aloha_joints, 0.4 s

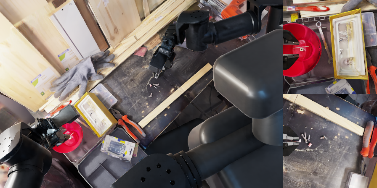R joints -56 -29 88 -102 1 31 65, 339 17 72, -22 30 -93, 80 59 0, 5. L joints -78 103 -109 -121 8 23 -55, 261 462 119, 3 -13 -99, -99 -17 0, 19. Camera 63 232 956, 24 -12 -96, -44 -90 0
[-1.362, 1.799, -1.906, -2.114, 0.141, 0.402, -0.952, 0.18, -0.981, -0.503, 1.527, -1.788, 0.025, 0.543, 1.132, 0.05]

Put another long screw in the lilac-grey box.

[-1.363, 1.791, -1.901, -2.157, 0.140, 0.454, -0.959, 0.23, -0.972, -0.536, 1.509, -1.811, 0.014, 0.594, 1.116, 0.00]
